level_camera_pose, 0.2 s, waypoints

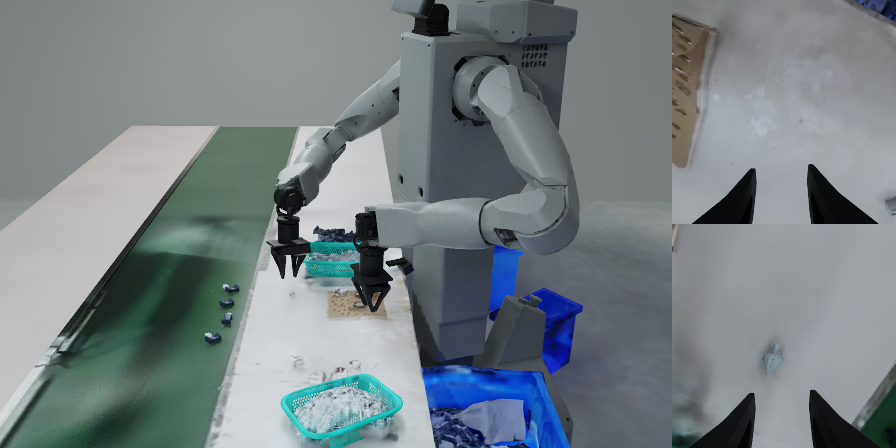R -128 822 1857, 0 99 -12, -90 -6 -43, 34. L 83 802 1630, 0 100 8, 39 7 -92, 32. Camera 886, 0 34 94, 100 0 0
R468705714500599488410494457034 L521700657500600508539507408032

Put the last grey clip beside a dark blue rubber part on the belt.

R468707714500599487410494457034 L521700657500600507539507408031
